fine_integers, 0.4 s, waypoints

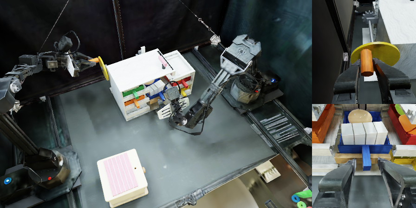R 105 -69 83, 94 3 -35, 4 -100 4, 36. L 335 170 217, 6 -93 -35, -100 -6 -1, 20. Camera -447 227 889, 54 -25 -80, -43 -90 0
10493,-6946,8293,25675,909,17922,3559,33455,17048,21660,15155,-14399,10637,2009

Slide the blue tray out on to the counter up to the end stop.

10617,-6446,11278,25764,720,18017,3446,35916,17265,17867,15169,-14342,10645,1344
